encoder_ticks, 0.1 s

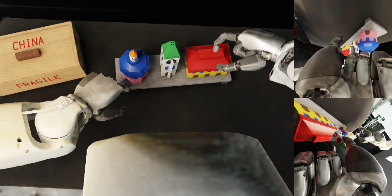R joints 84 -59 -3 87 -77 6 13, 491 -146 177, -9 64 -77, -99 -13 1, 39, tips -57 -65 201, -53 -114 201, -28 -75 100, -8 -78 93, 10 -86 82. L joints 118 -61 -53 128 -97 -18 -30, 366 114 143, 16 -28 -94, 97 -15 21, 40, tips -50 71 197, -48 121 197, -26 77 97, -6 79 93, 13 86 84. Camera 175 37 783, 30 2 -96, 6 -100 0
3008,1380,2018,3043,1175,2122,2200,39,-57,-65,201,-53,-114,201,-28,-75,100,-8,-78,93,10,-86,82,3391,1351,1446,3501,948,1842,1701,40,-50,71,197,-48,121,197,-26,77,97,-6,79,93,13,86,84

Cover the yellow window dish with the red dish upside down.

done
